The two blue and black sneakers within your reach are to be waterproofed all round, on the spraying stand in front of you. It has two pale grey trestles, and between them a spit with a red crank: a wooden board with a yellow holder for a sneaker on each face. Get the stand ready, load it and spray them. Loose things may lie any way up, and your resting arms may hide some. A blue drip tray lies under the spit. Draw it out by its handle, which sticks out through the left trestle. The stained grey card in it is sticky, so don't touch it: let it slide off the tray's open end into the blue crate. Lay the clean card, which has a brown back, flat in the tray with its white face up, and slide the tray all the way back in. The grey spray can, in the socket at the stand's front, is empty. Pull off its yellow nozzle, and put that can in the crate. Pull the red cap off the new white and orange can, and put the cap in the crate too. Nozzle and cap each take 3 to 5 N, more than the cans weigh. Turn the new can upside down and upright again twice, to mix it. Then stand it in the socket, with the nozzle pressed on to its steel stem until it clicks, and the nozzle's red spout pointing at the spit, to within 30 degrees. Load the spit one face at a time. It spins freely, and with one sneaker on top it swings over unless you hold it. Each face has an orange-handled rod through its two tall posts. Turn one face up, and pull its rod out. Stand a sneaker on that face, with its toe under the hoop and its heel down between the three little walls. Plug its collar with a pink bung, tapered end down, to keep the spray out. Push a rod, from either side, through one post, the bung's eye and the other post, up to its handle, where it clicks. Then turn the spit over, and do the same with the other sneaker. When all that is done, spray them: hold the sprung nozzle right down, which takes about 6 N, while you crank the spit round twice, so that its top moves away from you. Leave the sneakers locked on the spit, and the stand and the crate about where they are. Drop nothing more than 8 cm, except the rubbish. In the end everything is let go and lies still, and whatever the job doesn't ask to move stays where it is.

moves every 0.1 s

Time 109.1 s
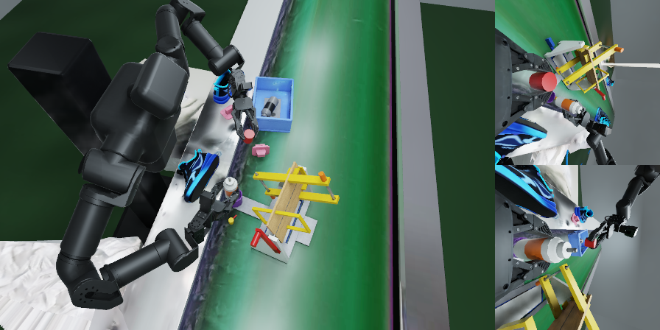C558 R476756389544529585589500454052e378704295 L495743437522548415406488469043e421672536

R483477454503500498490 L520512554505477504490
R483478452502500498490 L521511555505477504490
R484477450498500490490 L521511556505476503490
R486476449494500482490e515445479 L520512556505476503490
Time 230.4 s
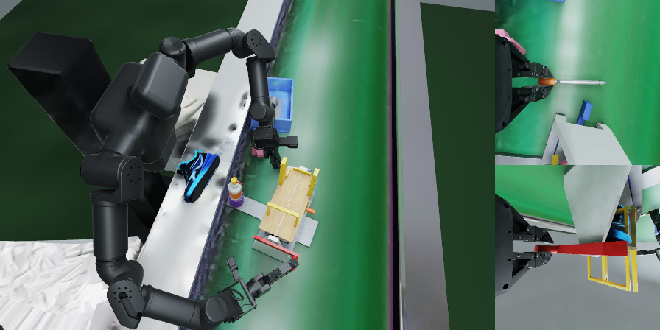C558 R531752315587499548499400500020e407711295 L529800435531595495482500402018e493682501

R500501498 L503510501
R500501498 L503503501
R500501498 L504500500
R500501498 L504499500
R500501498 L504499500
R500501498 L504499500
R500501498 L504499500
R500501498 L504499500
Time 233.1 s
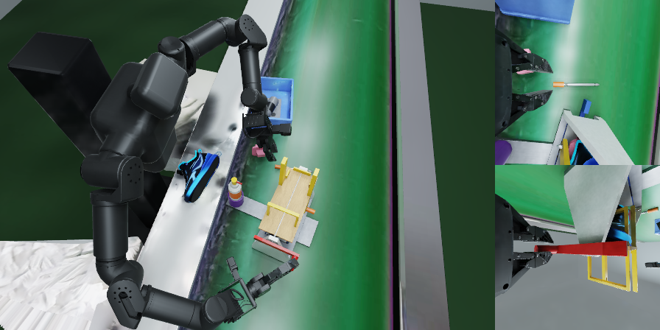C558 R531752315587499548499400500020e407711295 L522782441536593493482500402049e482676515

L471465532498502493517
R500501498 L470465531498502493506
R500501498 L468466531497502492500
R500501498 L467468531497502492500
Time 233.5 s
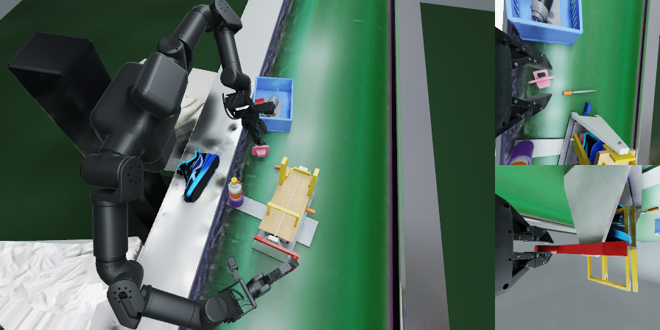C558 R531752315587499548499400500020e407711295 L511768454547588489478499402060e457671532

R500501498 L466477525497501493500
R500501498 L470483520498501493500
L467488518498501494500
R500501498 L479494511499500497500
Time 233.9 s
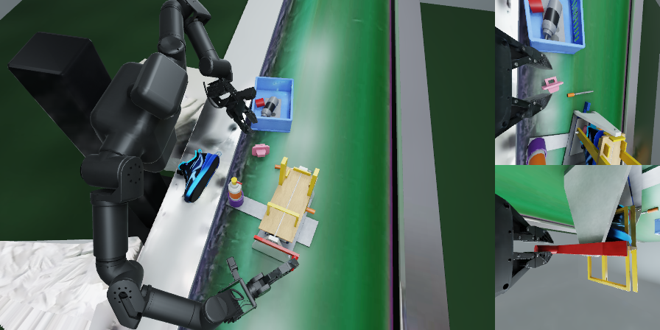C558 R531752315587499548499400500020e407711295 L500761462556581485476498403060e426668537

R500501498 L476499510499500498500
R500501498 L471497511498502494500
L461498516498501494500
R500501498 L474501510
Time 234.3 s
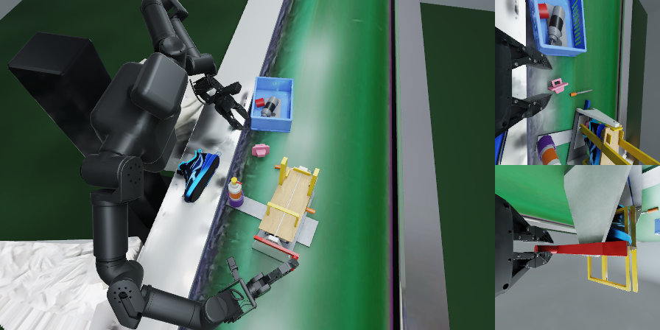C558 R531752315587499548499400500020e407711295 L490759467563576481473499404060e407660533

R500501498 L473505508498499498500
L470503506497501494500
L457509513498500496500
R500501498 L472508509
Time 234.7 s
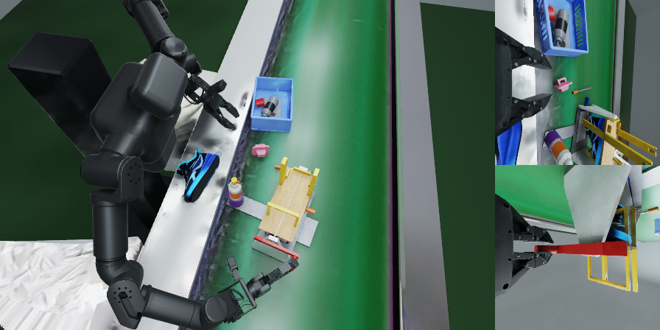C558 R531752315587499548499400500020e407711295 L480759470568569478471498404060e395654528

R500501498 L472510508499500499500
L469507506498502494500
L459513510499500495500
R500501498 L473510507
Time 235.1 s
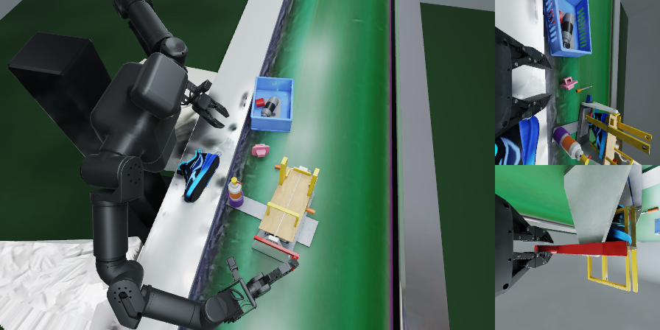C558 R531752315587499548499400500020e407711295 L468762472573564475469498405060e388652523

L475509505499500497500
L471507505498502493500
R500501498 L460514509498501495500
L475509506
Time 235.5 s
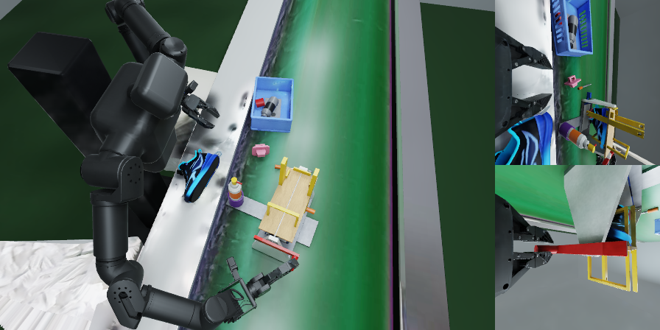C558 R531752315587499548499400500020e407711295 L457764474577557472467498406060e381656518

L476509504499500497500
R500501498 L471508502498502493500
L461514505498501493500
R500501498 L477510503499500496500
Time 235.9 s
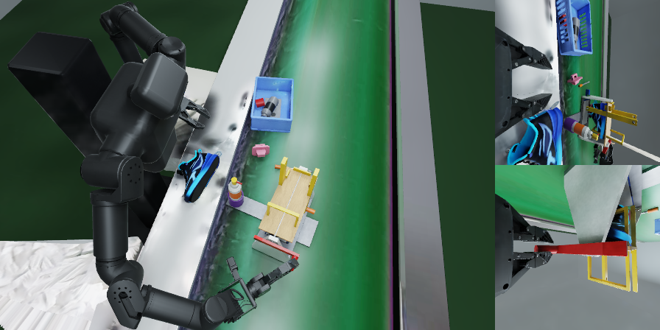C558 R531752315587499548499400500020e407711295 L446767475582549469466498406060e375662513

L479512497499501497500
L475512490498502493500
R500501498 L467518489498501493500
L474519481498501494500
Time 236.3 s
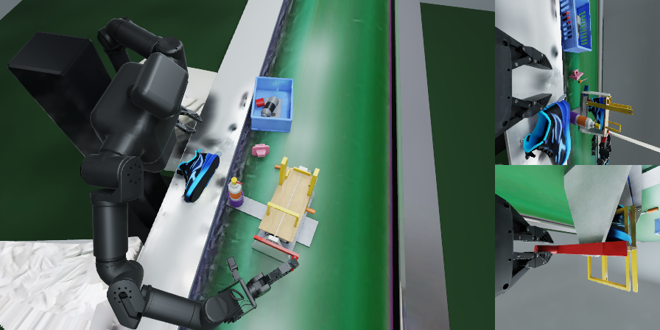C558 R531752315587499548499400500020e407711295 L436771472585540466463499407060e370673505

L480520475499501495500
R500501498 L484519472498501495500
L489518474498501496500e500532483
L494515476499501497500e503526490
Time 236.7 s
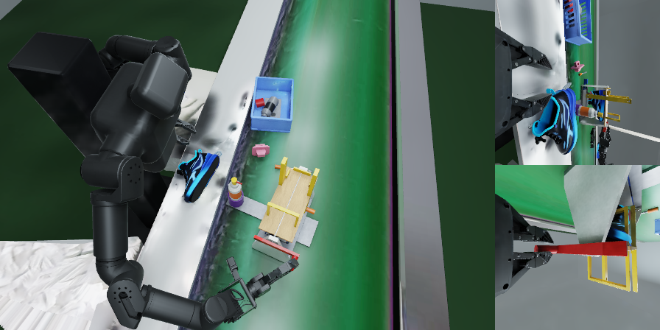C558 R531752315587499548499400500020e407711295 L430778461587534463461500408060e367686496

R500501498 L497511479499501497500
L497509483
L498508487
L499504493e506507506
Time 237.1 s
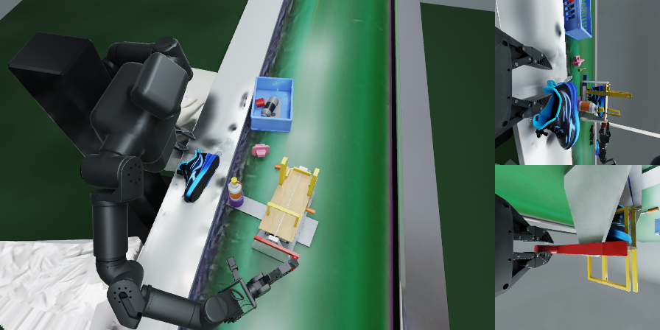C558 R531752315587499548499400500020e407711295 L429781455588531463461500408060e367691493

L499504494500500499500e508508510
L498504491
L498505491
L498504494
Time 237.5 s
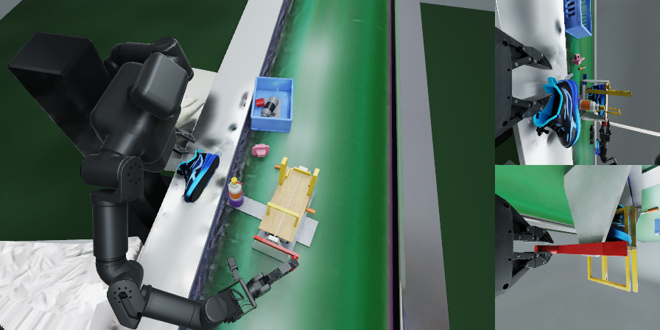C558 R531752315587499548499400500020e407711295 L429782452588530462460500408060e369694494

L499503494e506506506
L499503494e508507508
L499503493499501499500
L499502494
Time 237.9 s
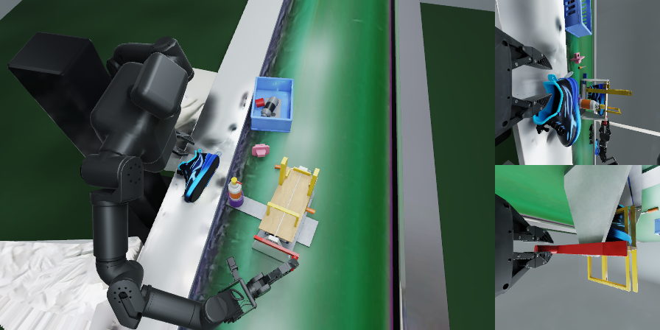C558 R531752315587499548499400500020e407711295 L429783450588529462461500408060e371696496

L499502497
L499501499e503501504
Le503501505
L499501498
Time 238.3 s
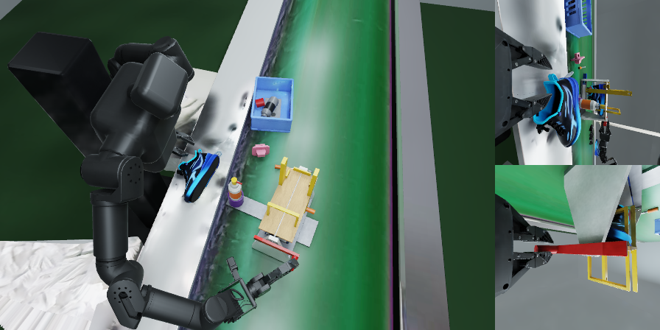C558 R531752315587499548499400500020e407711295 L429783450588529463461500408060e372696496

L499501498
hold
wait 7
L509504497500499503500
L518507494499497506500
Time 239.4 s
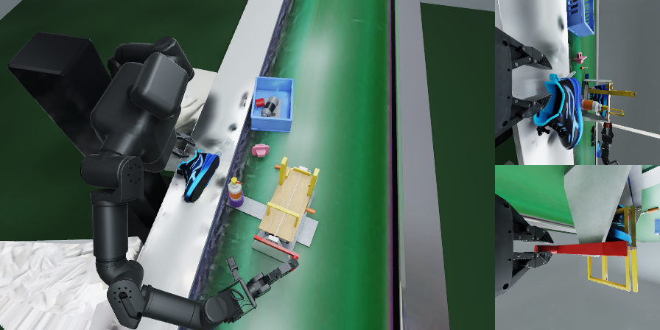C558 R531752315587499548499400500020e407711295 L431785449588533464462499407060e372696497

L514501493498498504500
L511500493
L512504495499499502500e506503508
L514503495e507504508
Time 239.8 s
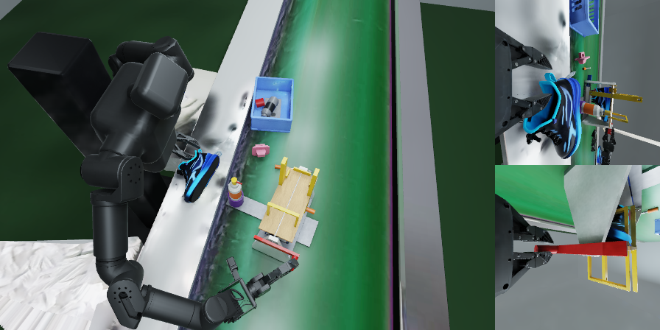C558 R531752315587499548499400500020e407711295 L436787447587536466464497407060e373696499

L511501494
L509501496
L508502498
L507501498
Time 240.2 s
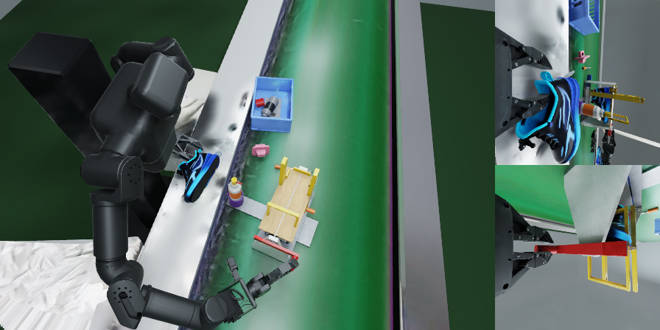C558 R531752315587499548499400500020e407711295 L439788446587536466465497407060e374697499

L507501498
L506500497
L506500498
L506501498e506503506
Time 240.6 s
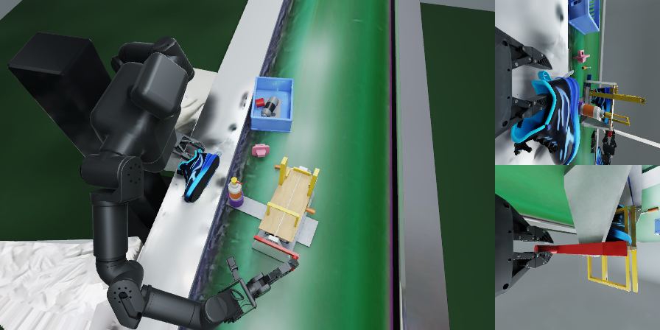C558 R531752315587499548499400500020e407711295 L441788445587536466465497407060e374698499

L504500499499500500460e505502506
L502499499499500500460
L501499499500500500460
L501498499500500500468
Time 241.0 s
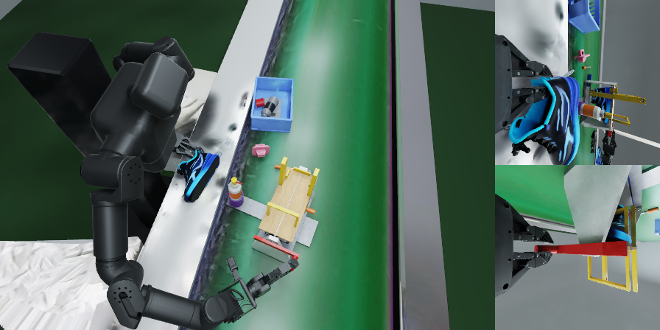C558 R531752315587499548499400500020e407711295 L442788445587535466465496407020e376698500

L501499500500500500479
L499500501500500500483
L500500501500500500484
L500500501500500500484
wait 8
L504494509502500503490
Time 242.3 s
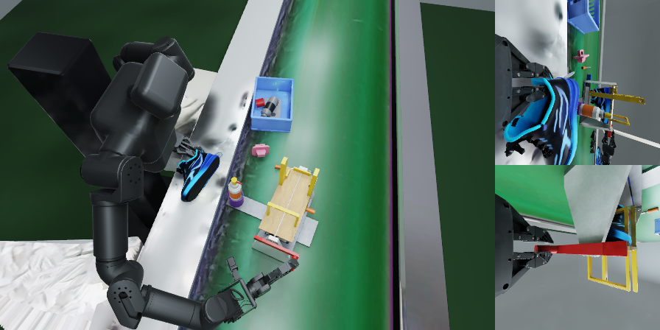C558 R531752315587499548499400500020e407711295 L442788445587536466465496407017e376696502

L509487517504501505490
L516479528508502510490
L521474532511503513490
L523470535513504517490
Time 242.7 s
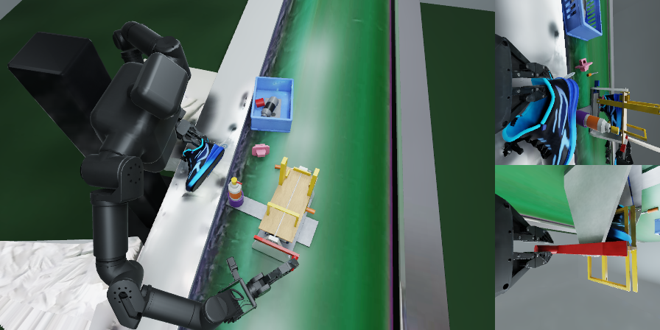C558 R531752315587499548499400500020e407711295 L448783458578556471462504407017e381678516

L524471536515505519490
L523472532515505519490e540434531
L522476529515505519490e533443517
L521479528515505519490
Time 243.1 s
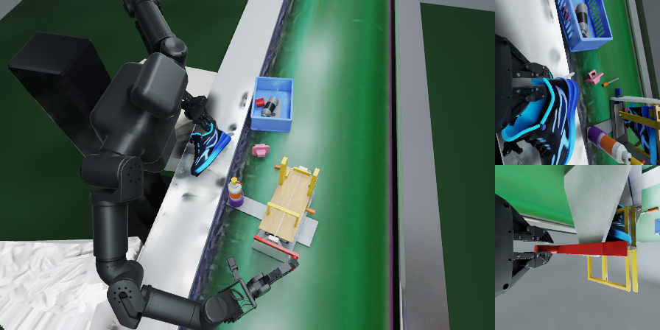C558 R531752315587499548499400500020e407711295 L456775474555582484455513411017e396655528

L523480526515506518490
L524483526516507518490
L527484527517507518490
L532487526516507516490
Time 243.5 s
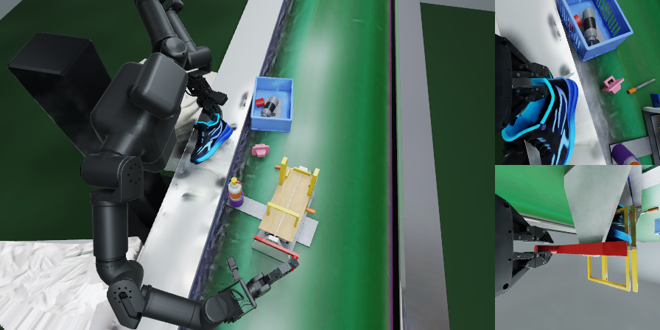C558 R531752315587499548499400500020e407711295 L459772485529596500447517417017e405653532

L532490526517508517490e581534521
L532495530519508519490e599529513
L531498531520508521490e603526501
L528503528518507520490e591524490
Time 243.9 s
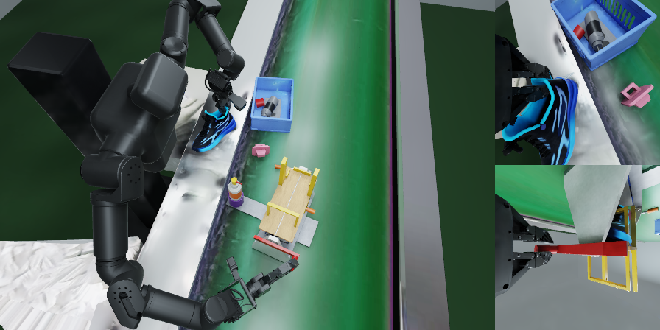C558 R531752315587499548499400500020e407711295 L469770498501597526434520428017e442665536

L523508524515505518490
L511511517511503513490
L506512511507502508490
L500507505503501505490
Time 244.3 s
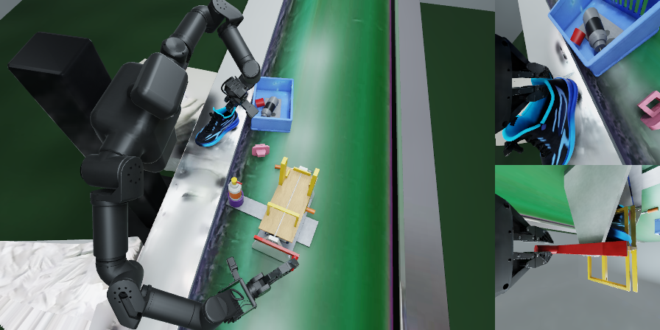C558 R531752315587499548499400500020e407711295 L475774504487591539428519433017e460672531

L498503502
L498500500
hold
hold
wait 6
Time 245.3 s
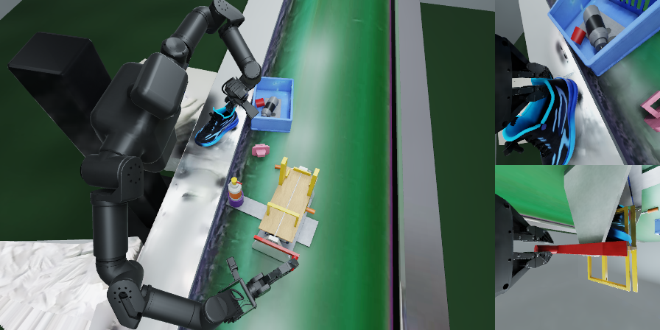C558 R531752315587499548499400500020e407711295 L474774504486591540428518433017e461672531

L501502500498500497490
L501503500496500495490
L500501500498500496536
L500500499500500498536
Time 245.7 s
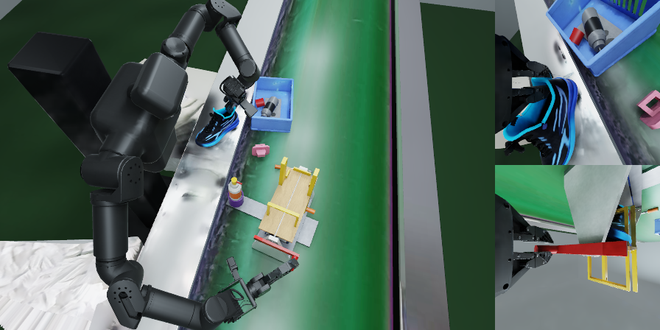C558 R531752315587499548499400500020e407711295 L475775504490592537428519433030e458671532

L500500500500500500531
L500501500500499500513
hold
hold
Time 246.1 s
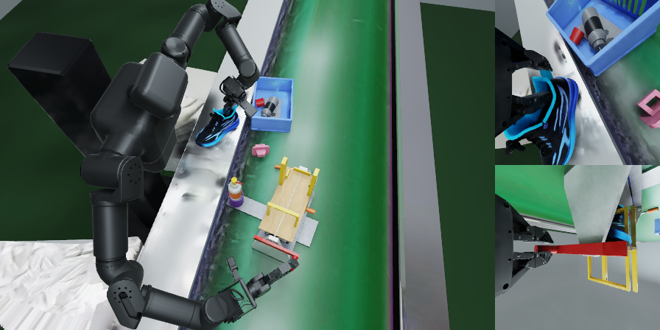C558 R531752315587499548499400500020e407711295 L474775504490592537428519433051e458671532

hold
hold
L502489496500500500509
L503478492500500500509
L508467487500504500506
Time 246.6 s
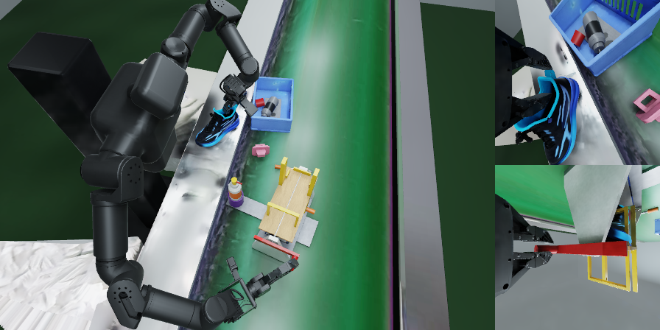C558 R531752315587499548499400500020e407711295 L474771502489592537428519433058e458671532

L510461485500508501500
L515474486501519504500
L519487489503529506500
L522490494505536508500e554482471
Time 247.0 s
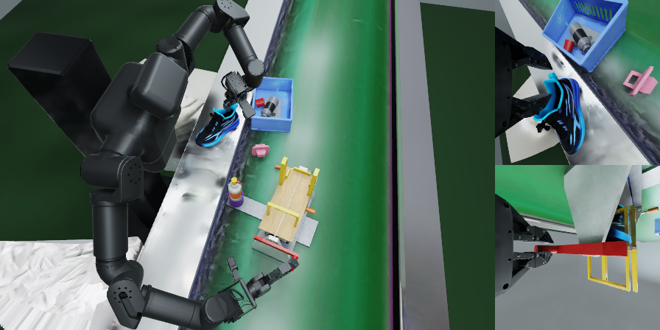C558 R531752315587499548499400500020e407711295 L479760496494591542411514457059e469668527

L525488496505536508500
L521490496504534507500
L519488497503536507500e535448462
L514488500503538509500e520452471
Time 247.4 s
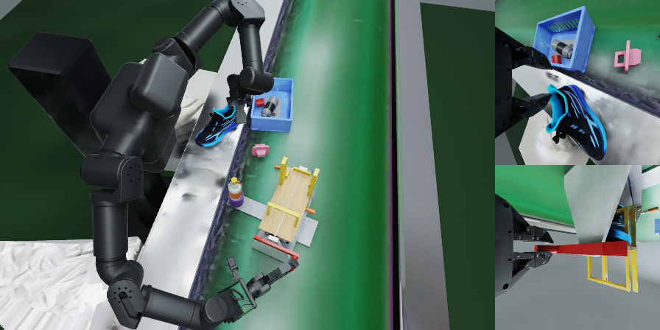C558 R531752315587499548499400500020e407711295 L486758495504589545400506497059e485653513

L510487501502539511500e507447477
L503487503501541513500e496423470
L497485505500544516500e488404456
L486482512500547519500e478392441
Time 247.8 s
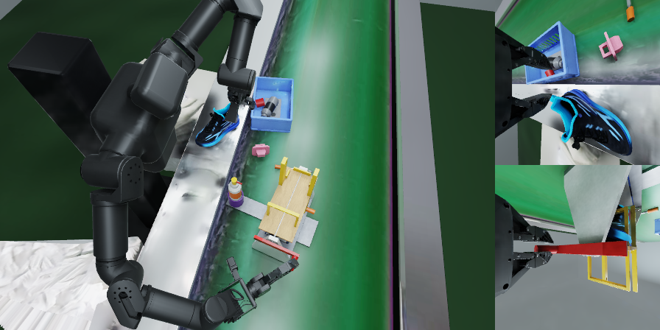C558 R531752315587499548499400500020e407711295 L490758493513590541405500530059e487638506

L475479521501548522500e471396430
L464478532502546523500e468410425
L459478538502542523500e471432429
L458480540502538522500e478456442
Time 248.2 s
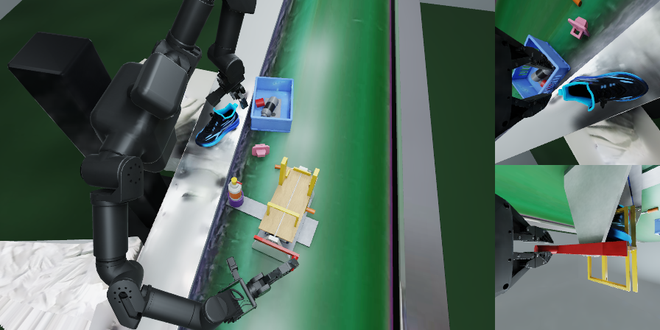C558 R531752315587499548499400500020e407711295 L483754497512595529444482581059e479610482

L464483537500533519500e486476459
L473488530499530515500
L480492524498529511500
L483498516497529508500e501502505
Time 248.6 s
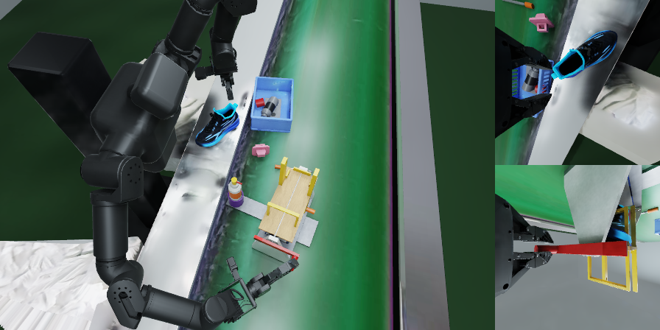C558 R531752315587499548499400500020e407711295 L473750506505598521493479598059e478605470

L486500514497530505500e497502522
L492504508495529500500
L493506507494529497500
L494510503493528494500e493513551
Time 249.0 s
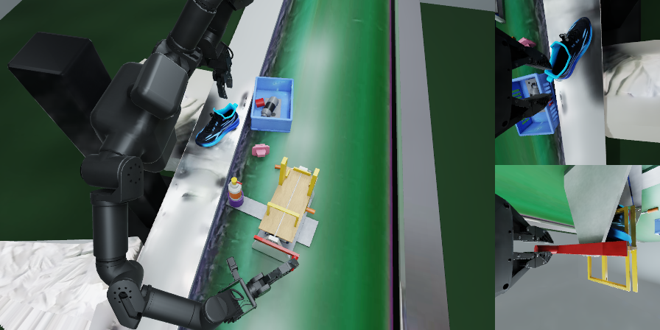C558 R531752315587499548499400500020e407711295 L470752508513599509539486591059e478609482

L497512502492527491500e485514559
L504514496490525488500
L505514496490523487500
L506512496491517489500
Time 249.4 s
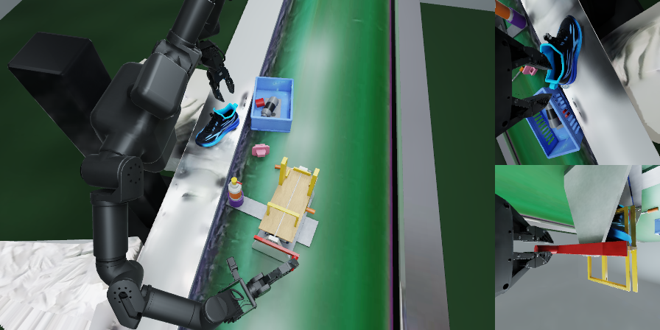C558 R531752315587499548499400500020e407711295 L471757506527595488568489572059e472616503

L506509498494512491500
L504504498497506495500
L502502499
L502500498
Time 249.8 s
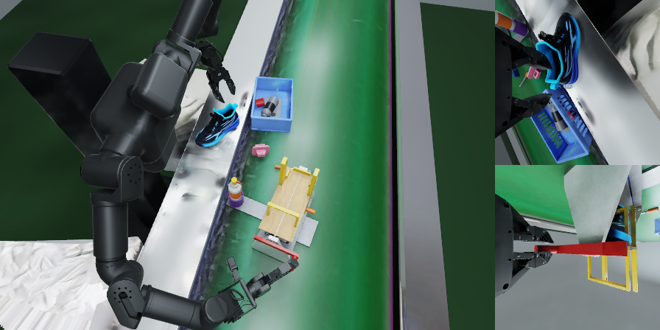C558 R531752315587499548499400500020e407711295 L472759506532593482573488567059e469620510

L501500498
L501500498
L501500498
L501500498
L501500498
L501500498
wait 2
L504509497499501500500
L507518494499503500500
L509523494500503500500
L509523494
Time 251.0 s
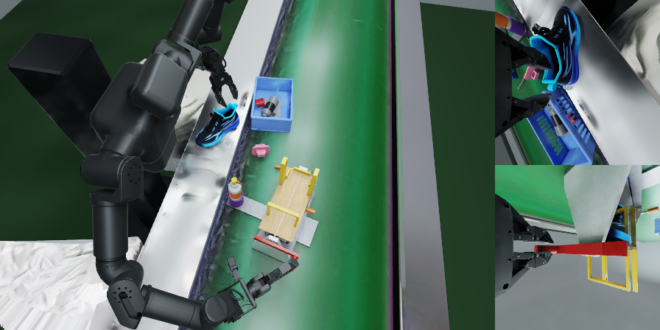C558 R531752315587499548499400500020e407711295 L475766503531593481575488565060e470624513

L507517496500501499500
L505513497
L504512498
L504512498500501500500
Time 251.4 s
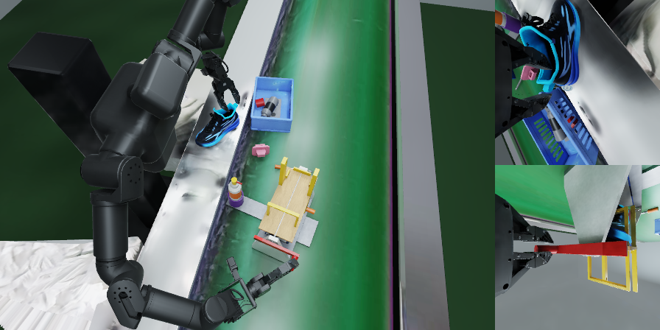C558 R531752315587499548499400500020e407711295 L477771502532593480575488565060e470629516

L503509499
L502507499
L501507499
L501506500
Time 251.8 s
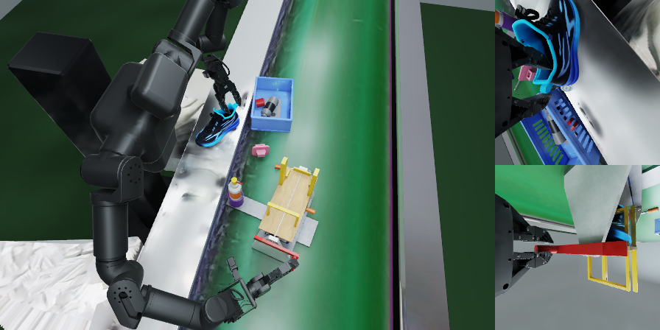C558 R531752315587499548499400500020e407711295 L478774501532593480576488564060e470632518

L501506500
L501506500
L501506500
L501504501
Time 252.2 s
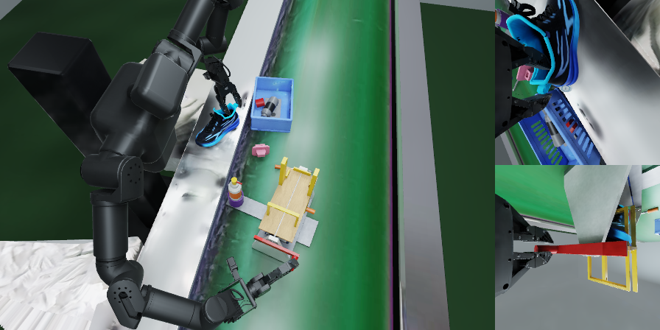C558 R531752315587499548499400500020e407711295 L479776501532593480576488564060e470634519

L500501501500500500460
L500500501500500500460
L499500501500500501460
L499501500500500501468
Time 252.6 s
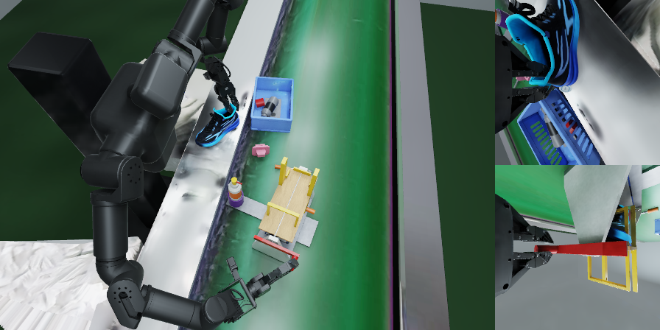C558 R531752315587499548499400500020e407711295 L479776501532593480576488564020e470634519

L500500501501500500480
L498500499500500500482
L498500499500500500483
L498500499500500500483
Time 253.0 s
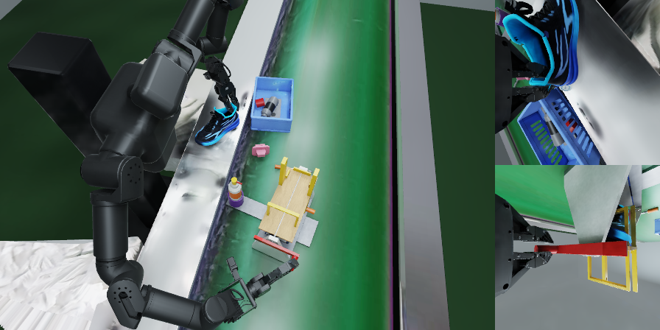C558 R531752315587499548499400500020e407711295 L479776501532593480576487564018e470634519

hold
L498500499
L498500499
L498500499
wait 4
L500488499
L500476499
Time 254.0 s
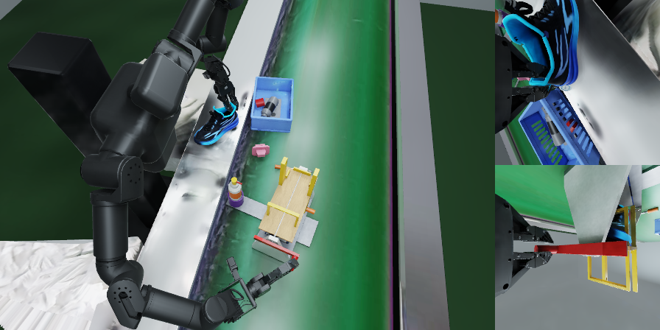C558 R531752315587499548499400500020e407711295 L478773501532593480576488564018e470631517

L504463500
L505457499
L515455494501499500490
L522456490501498499490
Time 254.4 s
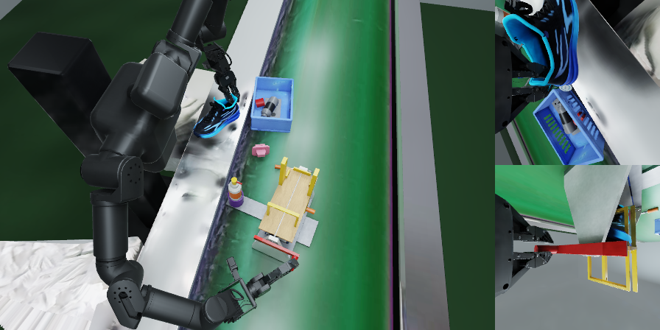C558 R531752315587499548499400500020e407711295 L481757499531593480575489565018e471616503

L532458482501498498490
L537461478501497498490
L540462474501498498490
L539463474501498498490
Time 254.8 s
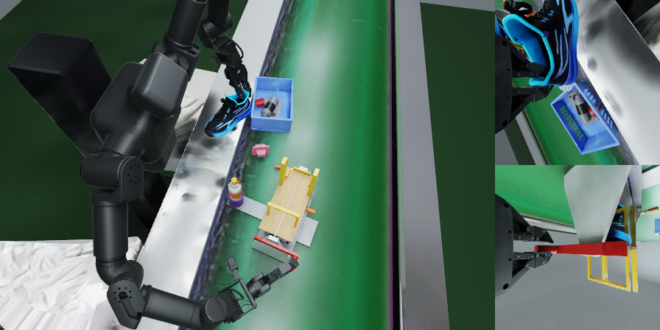C558 R531752315587499548499400500020e407711295 L495741490533593483571487569018e468602482

L539463474501499498490
L539462474501499498490e465475456
L539462475502498498490e450476478
L541460471501498497490
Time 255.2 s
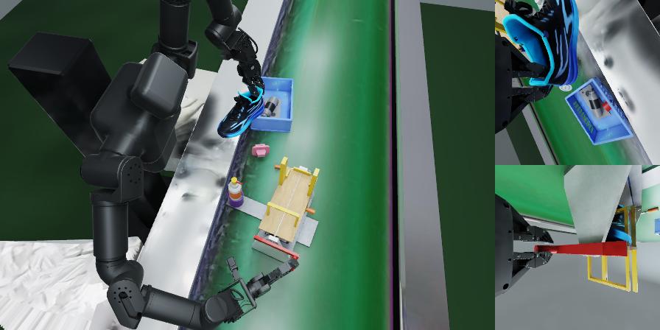C558 R531752315587499548499400500020e407711295 L509727480534593486567486573018e456593467

L543458470501499497490
L543457471501499496490e467492503
L542456471501498496490e476495503
L541457469500498497490
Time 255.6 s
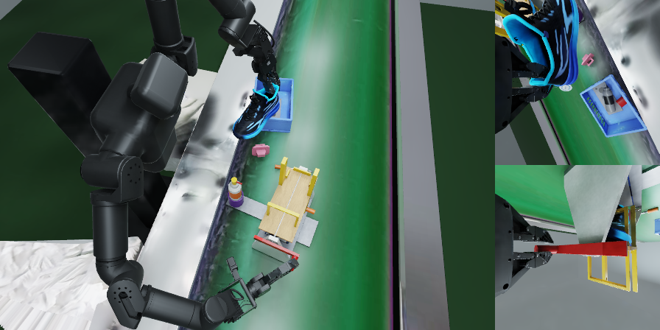C558 R531752315587499548499400500020e407711295 L523712469536592489563484576017e444589466

L539460471501498497490
L535463475502498497490e499500498
L532464475501497497490e502500501
L533464474500497497490
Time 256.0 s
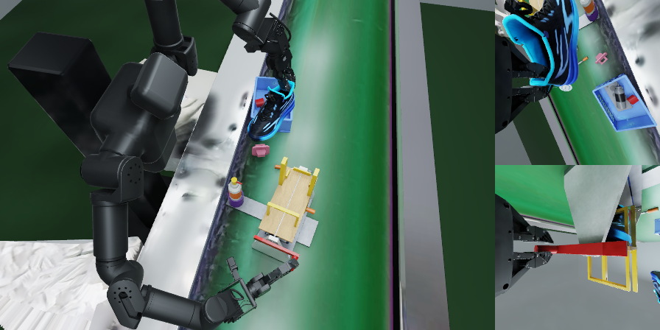C558 R531752315587499548499400500020e407711295 L536699459539592492559482578017e444589464

L535463471501496497490
L536462468501495497490e516503494
L537463463501495497490e521505495
L536466460500495497490
